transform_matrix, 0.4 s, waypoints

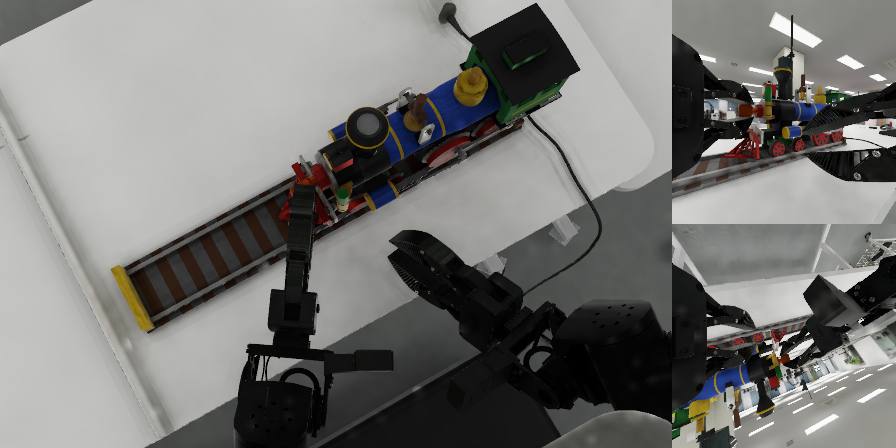R 335 -135 66, 89 29 -36, 44 -28 85, 29. L 446 -60 111, 81 -59 1, 0 -1 -100, 26. Camera 216 34 1101, 18 -11 -98, -52 -86 0
right matrix: -0.143 0.440 0.887 0.335 0.915 -0.282 0.288 -0.135 0.376 0.853 -0.362 0.066; gripper: 0.029
left matrix: -0.587 0.005 0.810 0.446 -0.810 -0.011 -0.586 -0.060 0.006 -1.000 0.010 0.111; gripper: 0.026

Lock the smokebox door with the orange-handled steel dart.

right matrix: -0.143 0.440 0.887 0.335 0.916 -0.281 0.287 -0.134 0.375 0.853 -0.362 0.067
left matrix: -0.588 0.002 0.809 0.444 -0.809 -0.009 -0.588 -0.060 0.006 -1.000 0.008 0.111; gripper: 0.045
